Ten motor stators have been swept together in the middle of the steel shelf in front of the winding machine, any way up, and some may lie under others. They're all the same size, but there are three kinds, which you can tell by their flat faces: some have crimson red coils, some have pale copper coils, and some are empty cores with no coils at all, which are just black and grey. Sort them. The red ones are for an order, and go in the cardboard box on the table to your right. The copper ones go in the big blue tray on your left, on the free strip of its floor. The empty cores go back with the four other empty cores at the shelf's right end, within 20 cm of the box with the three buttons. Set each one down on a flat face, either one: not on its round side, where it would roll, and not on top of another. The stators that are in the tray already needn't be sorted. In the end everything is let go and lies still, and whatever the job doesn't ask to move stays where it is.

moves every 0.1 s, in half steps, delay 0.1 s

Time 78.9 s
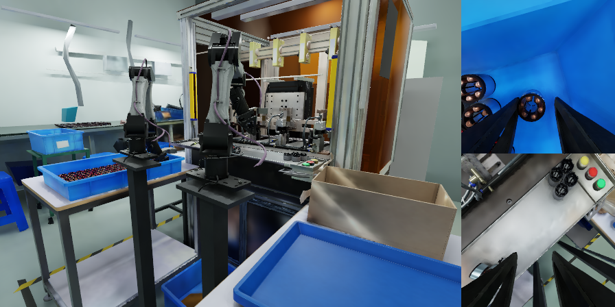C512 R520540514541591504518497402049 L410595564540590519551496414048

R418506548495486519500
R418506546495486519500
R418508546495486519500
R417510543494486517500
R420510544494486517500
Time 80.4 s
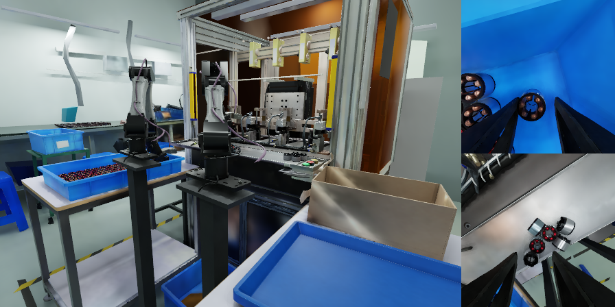C512 R491545542527595513536503407049 L410596564539590519552495415048

R480520491493500505500
R482524490493500505500
R482524490493500505500
R482522490493498505500
R482520488493498505500
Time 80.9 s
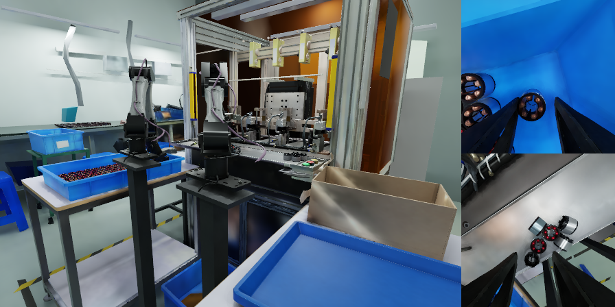C512 R490546542527596513535503407049 L410596564539590519552495415048

R484518488493498505500
R484518488493498505500
R482514488493498505500
R484512488493498505500
R488512490492500503500
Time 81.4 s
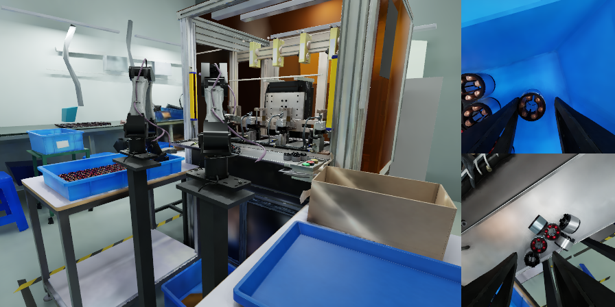C512 R489548542525596513536503407049 L410596564539590519552495415048

R497506490
R501500494
R502490502
R503486506
R503490506
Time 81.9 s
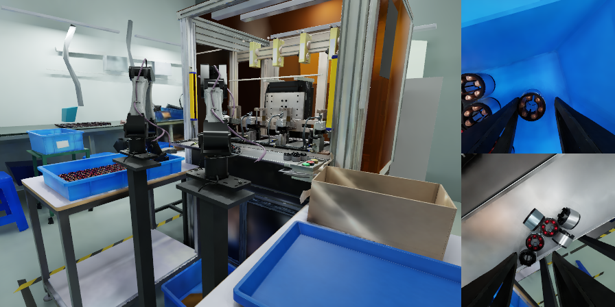C512 R488550540524597509536500407049 L410596564539590519552495415048

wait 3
R504506499
R504512499502498500500
R504524499
R506530501
R506516511508498501500
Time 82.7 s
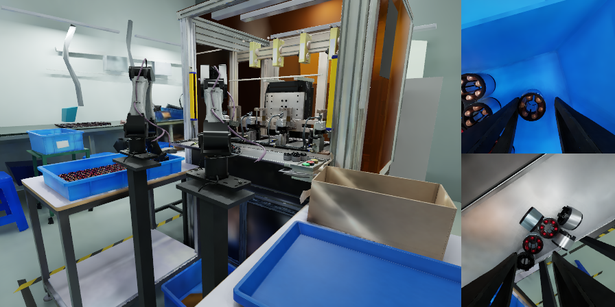C512 R488554539524597506536497407049 L410595564539590519552496415048

R505508518510498501500
R503496518510498501500
R504498514510498501500
R505504509506498499500
R505504505
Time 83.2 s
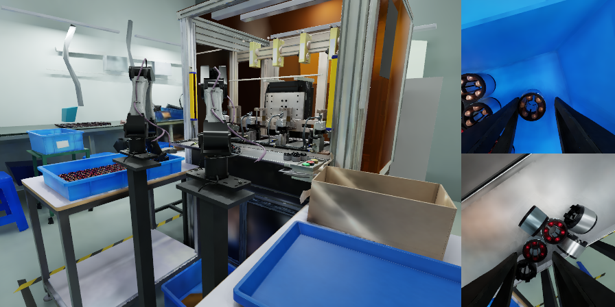C512 R488559540524597508536498407049 L410595564539590519552496415048

R505498509506498499500
R505504507506498499500
R507504505
R507504505
R507502507
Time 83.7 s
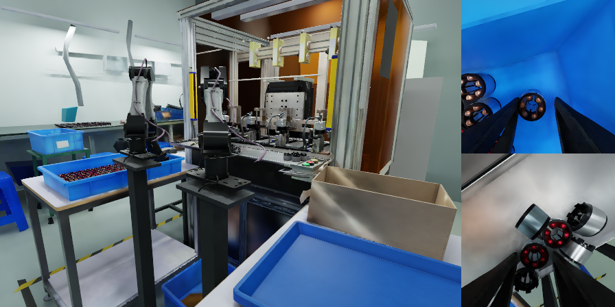C512 R488561540524597508536499407049 L410595564539590519552496415048

R507500507
R507498505
R507494505
R507494503
R507494503
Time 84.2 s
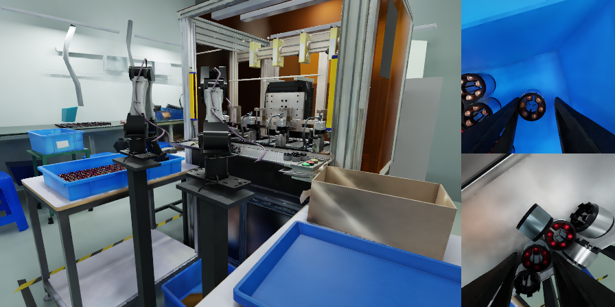C512 R488563540524597509536500407049 L410595564539590519552496415048

R507492503
R505488505
R503488504
R502488502
R500486502
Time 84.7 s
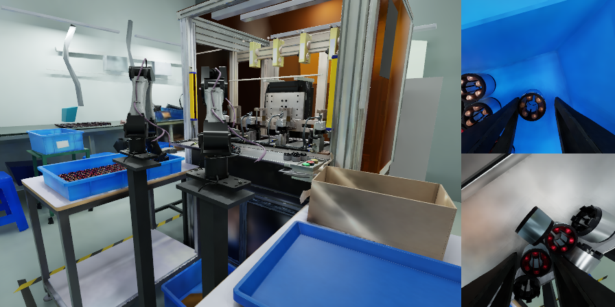C512 R488563540524597509537500407049 L410595564539590519552496415048

R500486502
R500486502
R500490502
hold
hold
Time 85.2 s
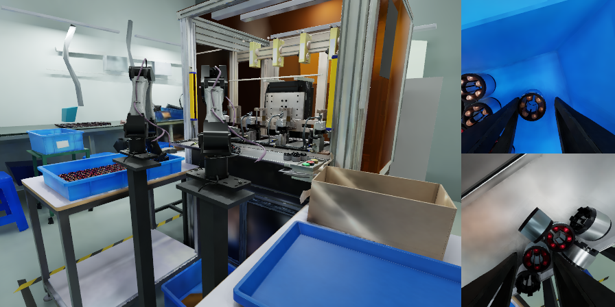C512 R488561541524596511537501407049 L410595564539590519552496415048

hold
hold
R500502500500500500460
R500502500500500500460
R500502500498500500467
R500502498498500500467
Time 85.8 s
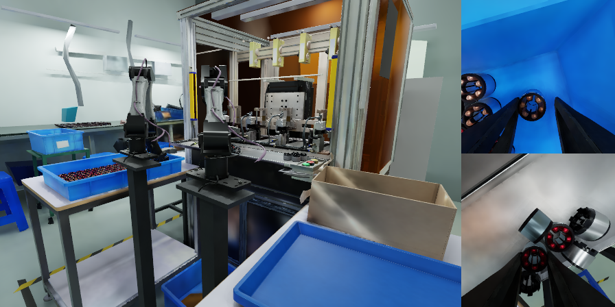C512 R489561541524596511537501407034 L410595564539590519552496415048

R500502500500500500467
R500482500 L499478504
R500460502 L497456507
R500430502 L497420505
R499406504 L498402498
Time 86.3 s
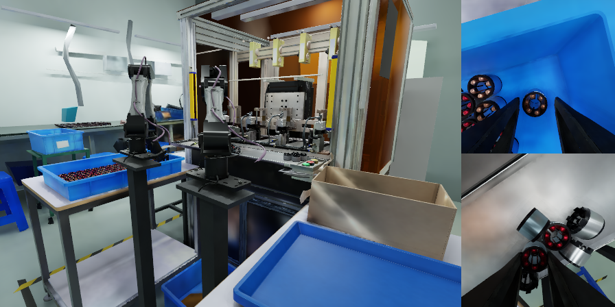C512 R489559541524596510537500407034 L410591566539590521552497415048

R504406489 L501402492494502499500
R512416470 L500414486490502497500
R526440442490502499490 L501436480488500498500
R540444429494506501490 L503450477486500498500
R549450422498508502490 L501472480488500498500
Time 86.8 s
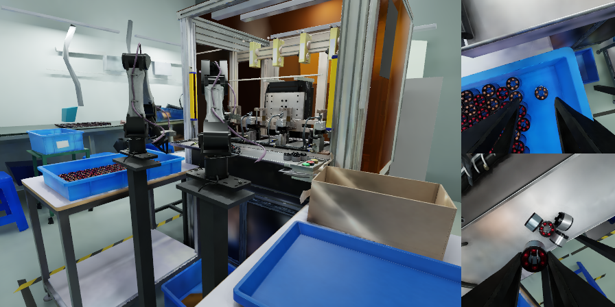C512 R490544538524596510536500407034 L410572568539589524552500414048

R550458428502510502490 L500486488490500497500
R546470441507510503490 L499496492494502499500
R537484450507508503490 L499498496
R525492464507506503490
R521494475507504503490 L498496502
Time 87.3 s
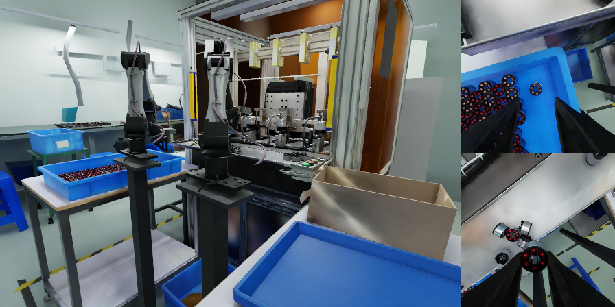C512 R501537521525597506529498404034 L410569565539590520552496415048

R517494479507502503490 L499496504
R515496480505502503490 L499498504
R513494482505502503490
R508496489505502503490
R504496489
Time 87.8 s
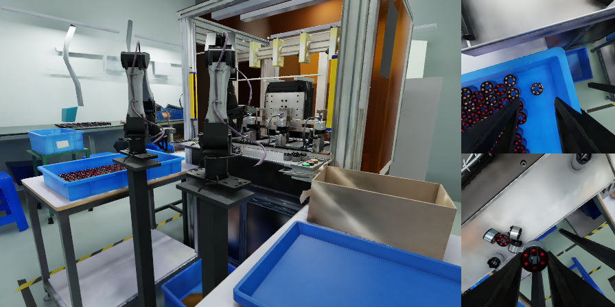C512 R505536516525597506526499403034 L410569565539590520551497414048

R504498489
R504498487503502504490
R506498489
R504498489
R501498494
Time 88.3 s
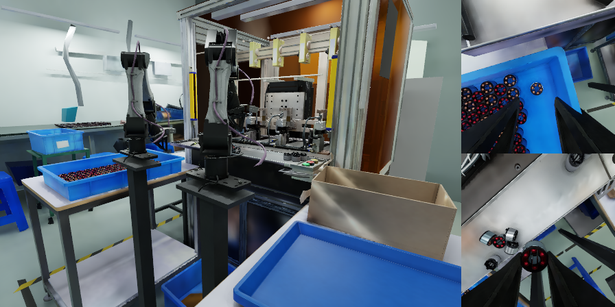C512 R507536513526596506525499403034 L410569565539590520551497414048

hold
hold
hold
hold
hold
hold
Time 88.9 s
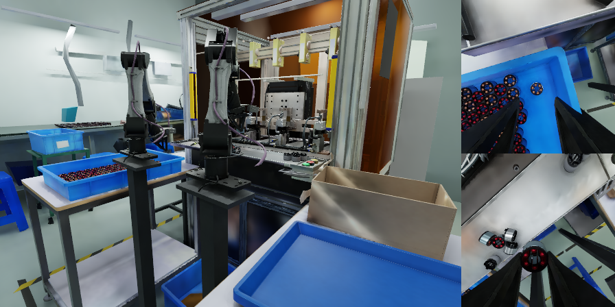C512 R507535513525597507525500403034 L410569565539590520551497414048

hold
hold
hold
hold
hold
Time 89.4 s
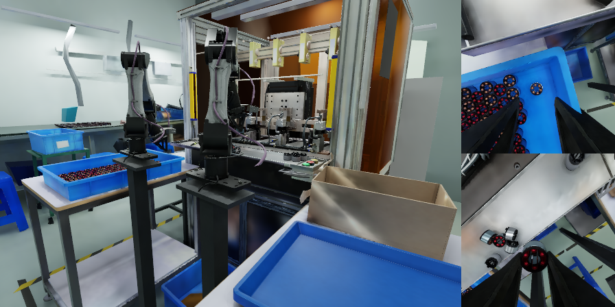C512 R507535513524597507525501403034 L410569565539590520551496414048

hold
R518498485
R536496468500502500490
R556494453500506500490
R563488450502508500490
R564488452502508502490
R560492453502506502490
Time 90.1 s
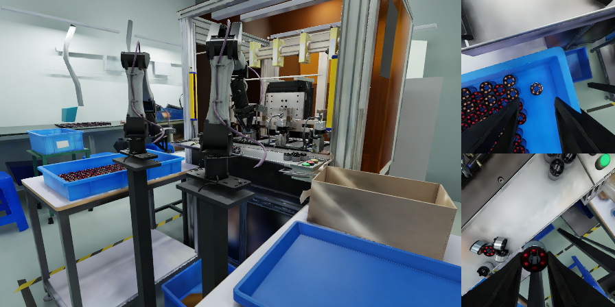C512 R516534505524597506520501402034 L410569565540590520551496414048

R560494453500506502490
R560496453500506502490
R560494453500508502490
R559496451500508502490
R558494453500506502490
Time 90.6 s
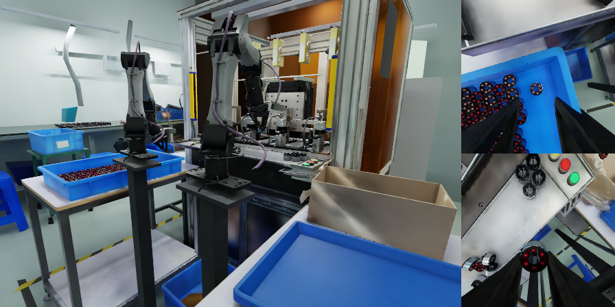C512 R530532493523597504511501401034 L410569565540590520551496414048

R558496453500506502490
R560496453500506502490
R559496451500506502490
R559496451498506502490
R560494453500506502490
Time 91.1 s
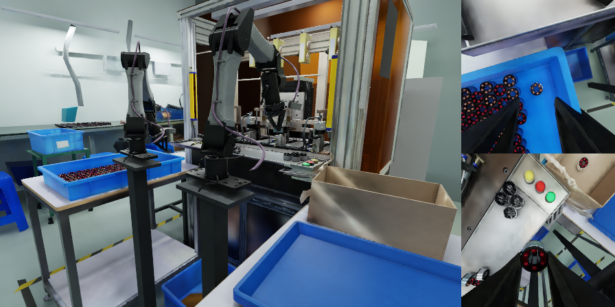C512 R543531482522597502502502400034 L410569565540590520551496414048

R560494453500506502490
R560494453500506502490
R560492455500506502490
R562492456500506502490
R567494460502506500490
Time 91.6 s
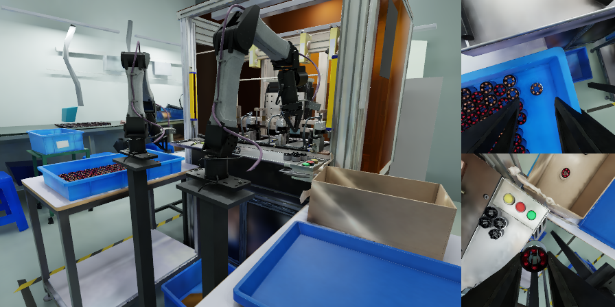C512 R556530469521598500494501400034 L410569565540590520551496414048

R569502460502506502490
R569516460501506504490
R569526462499506504490
R569534463499506504490
R570538465501506504490
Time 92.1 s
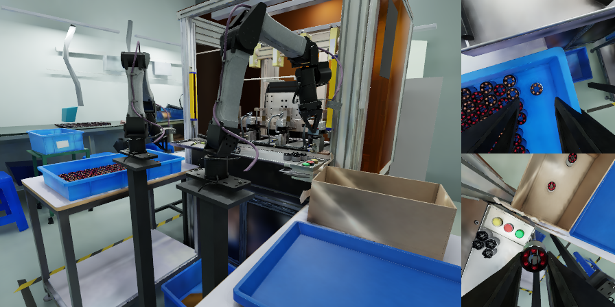C512 R569530457521598498485501401034 L410569565540590520551496414048

R572542467500506502490
R572548469502506500490
R569558474502506500490
R567564476502508500490
R562574481502508500490
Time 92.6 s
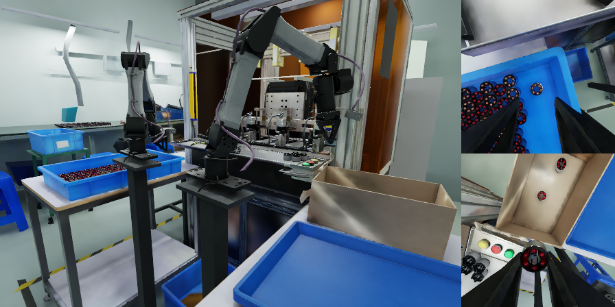C512 R580538447519598496478500403034 L410569565540590520551496414048

R558580483502510500490
R553586486502510500490
R545594487502510502490
R535602489502510502490
R527608490503512504490
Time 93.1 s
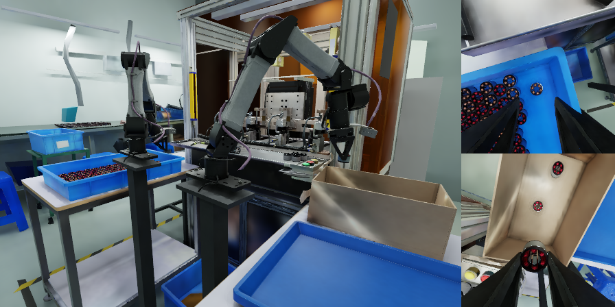C512 R589551442519598495471501404034 L410569565540590520551496414048

R521610495503512504490
R522610497502514502490
R516612500502514502490
R512612500500514502490
R510610503500512502490
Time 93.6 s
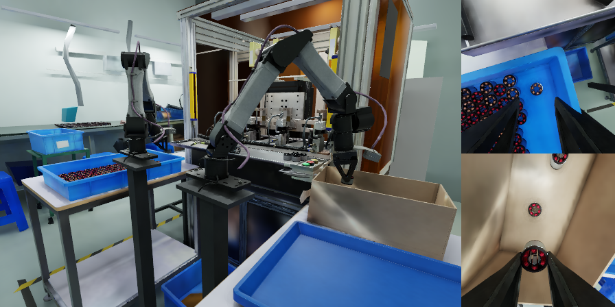C512 R592568440517598494465500406034 L410569565540590520551496414048

R508602503500510500490
R504586501500508500490
R502574500
R502566500
R500564500
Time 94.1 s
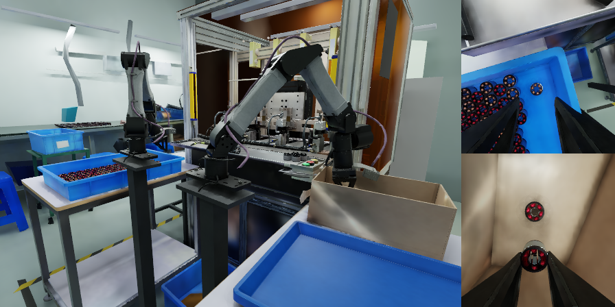C512 R593581440517598494461501408034 L410569565540590520551496414048

R496562499
R493556497
R492552497
R490550497499502504490
R489552496499502506490
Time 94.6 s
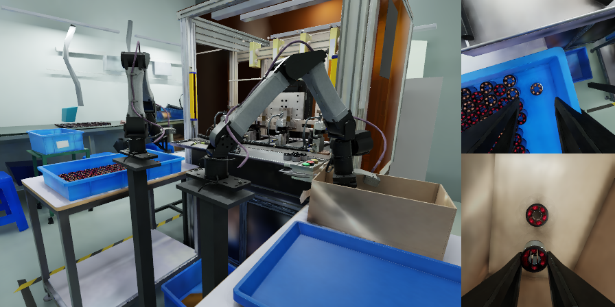C512 R594586441518598495461502408034 L410569565540590520551496414048

R487554496499504506490
R487552496499504506490
R488544498499502506490
R490538497499502506490
R488536498499502506490
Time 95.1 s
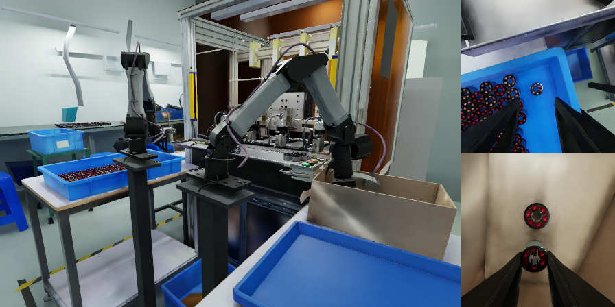C512 R594589441519598495461502408034 L410569565540590520551496414048

R487536496499502506490
R487536496499502506490
R487530496499502506490
R492518499
R498504500500502500516
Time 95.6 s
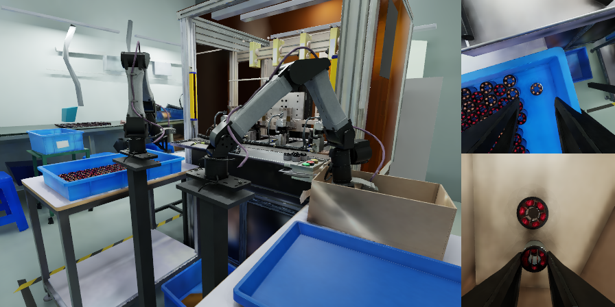C512 R593593440516599494461500408034 L410569565540590520551496414048

R502498502500502500516
R502498502500500500515
hold
hold
hold
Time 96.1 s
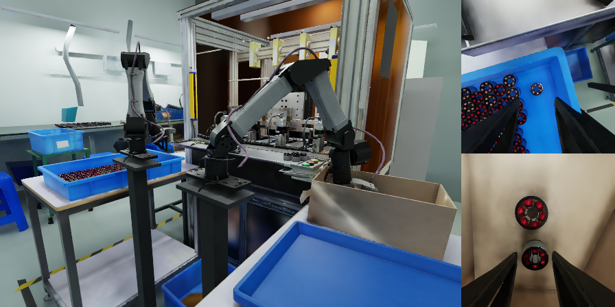C512 R593593440516599494460501408049 L410569565540590520551496414048

hold
hold
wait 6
R498476500
R498450498
R500408500500498500500
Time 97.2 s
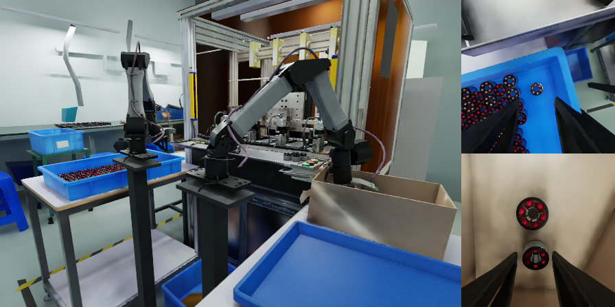C512 R593593440515599493460500408049 L410569565540590520551496414048

R507364503501496496500
R513330508503488492500
R511320508503480490500
R491330509503472493500
R473342508500468500500
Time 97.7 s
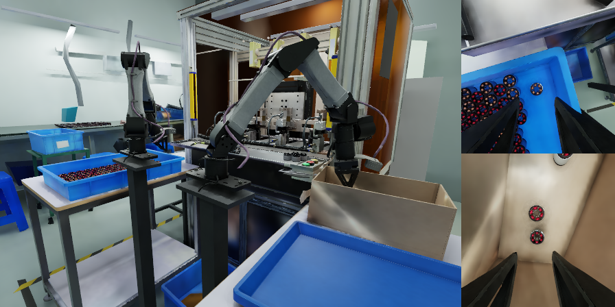C512 R594570441518598495464501407049 L410569565540590520551496414048

R456352515500466502500
R449352522500466500500
R438366531502466500500
R433380536502468500500
R429402537502472500500
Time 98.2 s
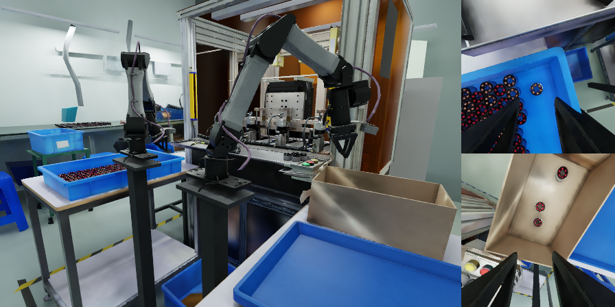C512 R587545443519598498482502402049 L410569565540590520551496414048

R427420537502474500500
R423436540502476498500
R417448539502476498500
R411466539502478498500
R409476538502478500500
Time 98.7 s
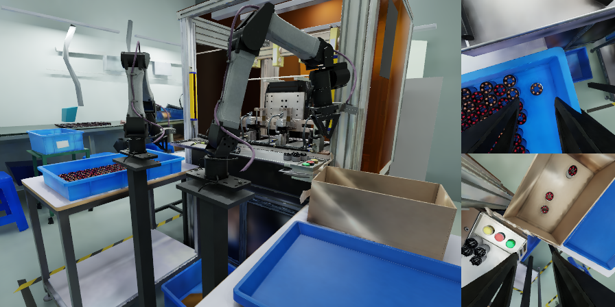C512 R574532451520598502498502400049 L410569565540590520551496414048

R412488537502480498500
R415492539502482498500
R417498539503484495500
R421498540503484493500
R425498539505484493500
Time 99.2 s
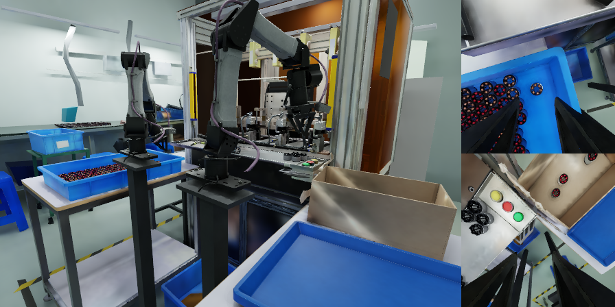C512 R556532459517599503513501401049 L410569565540590520551496414048

R431498542505486491500
R434500544507486491500
R434500546505486491500
R436500546505488491500
R438500548506488489500
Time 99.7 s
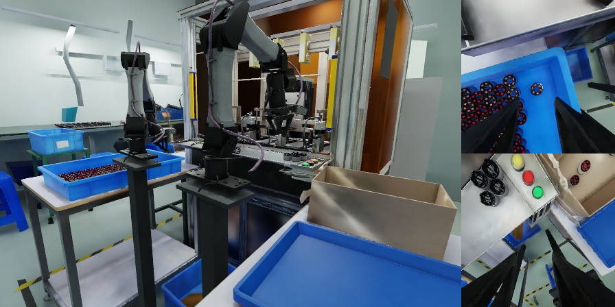C512 R540534469516599506527502404049 L410569565540590520551496414048

R438502546507488491500
R438502548507488491500
R443500551507488491500
R443504553505488491500
R445508555505488493500
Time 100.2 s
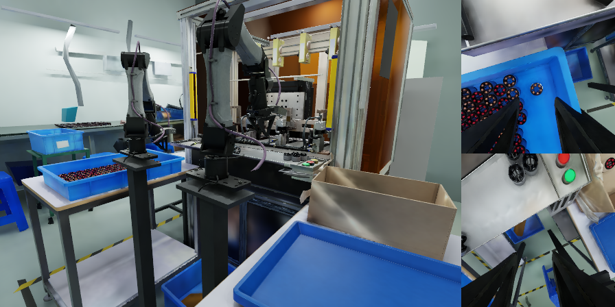C512 R525535479517598510539503408049 L410569565540590520551496414048

R448510556503488493500
R450508562505488493500
R452502570507488493500
R455500575509488493500
R455500575509488493500
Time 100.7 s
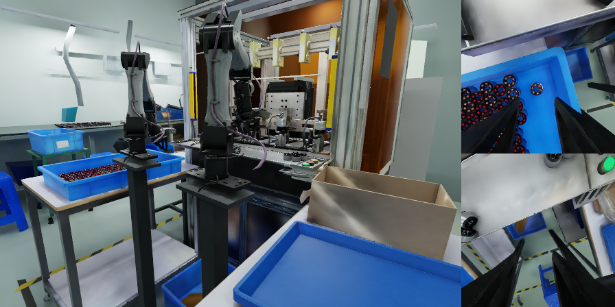C512 R512539489516598511550501414049 L410569565540590520551496414048

R455502575507486493500
R455500575507486493500
R457500577507486493500
R456502575507486493500
R456502575507486493500
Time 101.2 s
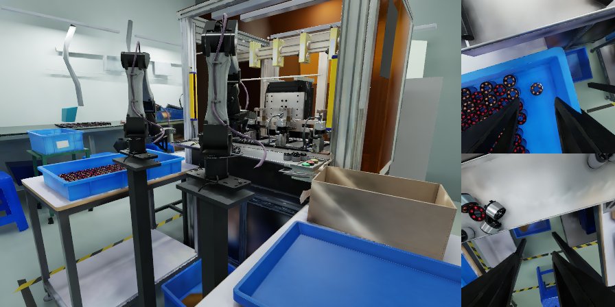C512 R502541503516598514560502420049 L410569565540590520551496414048

R456504575507484493500
R455504575507484495500
R454504573505484495500
R454504573505482495500
R454506571503482493500
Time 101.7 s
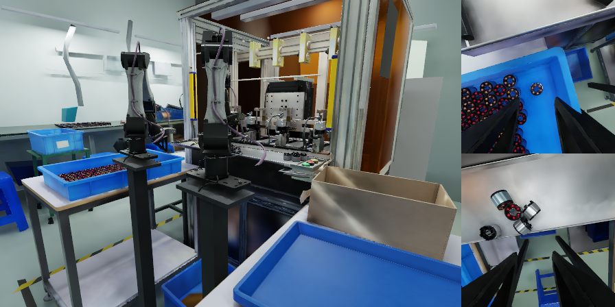C512 R492543519515597518569503427049 L410569565540590520551496414048

R455508565501484494500
R458510557499486494500
R470508541499490494500
R476508530499492494500
R481506523499494494500
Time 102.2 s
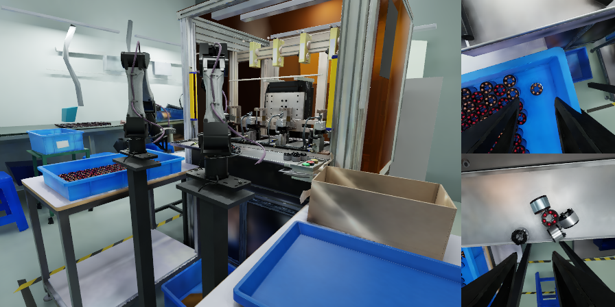C512 R483546532513597521574504433049 L410569565540590520551496414048

R483504523499496494500
R485504520499496496500
R488504516
R491506509
R491508509
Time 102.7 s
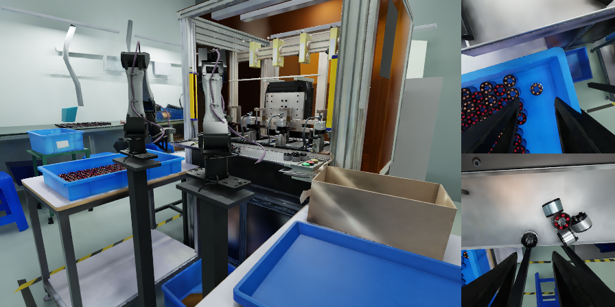C512 R480547536513597521576503435049 L410569565540590520551496414048

R489510510
R490512514
R490510512
R493504507
R495500505
